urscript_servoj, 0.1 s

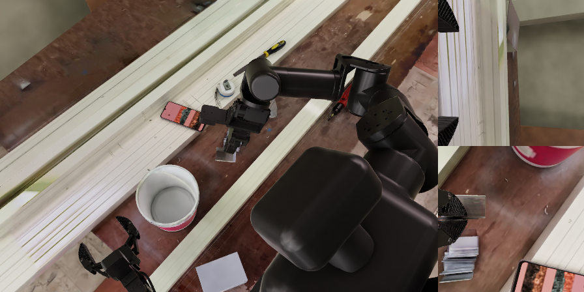R joints -31 -50 39 -108 -88 80 -33, 376 -223 95, 18 14 -97, 54 -84 -2, 3. L joints 18 13 -3 -107 9 7 -4, 486 219 149, 96 -16 -24, -17 -99 0, 105. Camera 86 177 1140, 28 -33 -90, -77 -64 0
servoj([-0.5449, -0.8758, 0.6834, -1.8775, -1.5378, 1.3923, -0.5806]) # right
rq_move(247) # right
servoj([0.3160, 0.2184, -0.0450, -1.8748, 0.1549, 0.1273, -0.0646]) # left
rq_move(0) # left

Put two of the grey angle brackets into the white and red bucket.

servoj([-0.7158, -0.8258, 0.7834, -1.8179, -1.9222, 1.4172, -0.9100]) # right
rq_move(255) # right
